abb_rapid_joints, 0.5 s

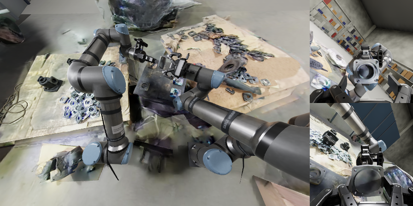R joints -57 -99 -125 33 115 -50, 519 -32 172, 52 84 -17, 67 -27 69, 68. L joints -88 -138 -49 -191 35 149, 539 1 165, -52 -83 17, -53 48 70, 88. Camera 96 -23 567, 38 5 -93, 5 -100 -3
T_ROB_R: MoveAbsJ [-57.5,-99.0,-125.4,33.3,115.4,-49.8], vmax, fine, tool0;
T_ROB_R: g_MoveTo 68.4;
T_ROB_L: MoveAbsJ [-88.3,-138.1,-48.6,-190.6,34.8,148.9], vmax, fine, tool0;
T_ROB_L: g_MoveTo 87.6;

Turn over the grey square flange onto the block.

T_ROB_R: MoveAbsJ [-57.6,-99.0,-125.4,33.3,115.5,-49.8], vmax, fine, tool0;
T_ROB_R: g_MoveTo 53.3;
T_ROB_L: MoveAbsJ [-90.6,-136.6,-51.4,-192.2,32.5,151.7], vmax, fine, tool0;
T_ROB_L: g_MoveTo 80.2;
